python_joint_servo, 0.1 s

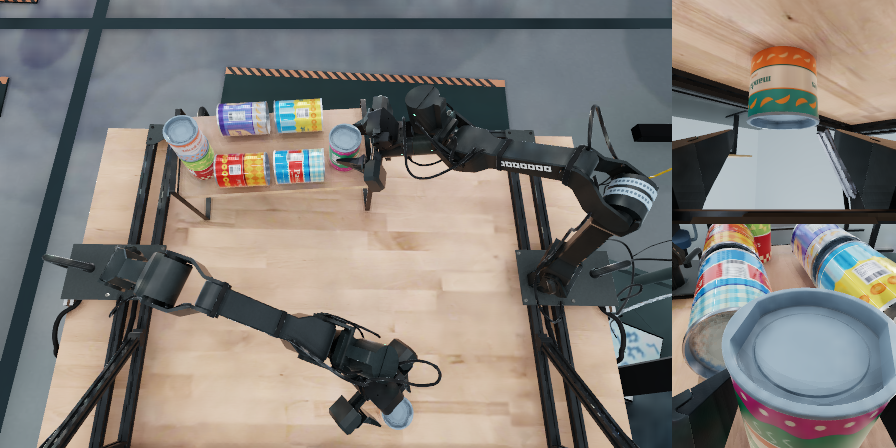R joints -36 102 66 10 -26 -12, 237 -1 194, 12 92 -38, 99 -12 1, 63. L joints -18 132 98 -6 20 16, -255 -97 74, -56 -55 -62, 71 -71 -1, 79. Camera -173 21 899, 33 -1 -95, 1 -100 1
right.servo_j([-0.620, 1.775, 1.158, 0.181, -0.456, -0.212])
right.gripper.move(0.063)
left.servo_j([-0.308, 2.312, 1.704, -0.102, 0.353, 0.285])
left.gripper.move(0.079)

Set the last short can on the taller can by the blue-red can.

right.gripper.move(0.040)
left.servo_j([-0.309, 2.336, 1.715, -0.088, 0.354, 0.285])
